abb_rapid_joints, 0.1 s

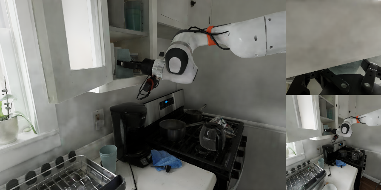R joints -20 -3 33 -101 146 157 -144, 722 192 580, 88 44 18, -44 90 0, 88. Camera 90 624 584, 73 -65 -22, -67 -74 -2
MoveAbsJ [-19.6,-2.9,33.0,-100.6,146.3,157.0,-144.4], vmax, fine, tool0;
g_MoveTo 87.7;

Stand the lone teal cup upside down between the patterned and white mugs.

MoveAbsJ [-19.7,-4.2,32.6,-101.9,145.9,156.2,-143.2], vmax, fine, tool0;
g_MoveTo 87.8;
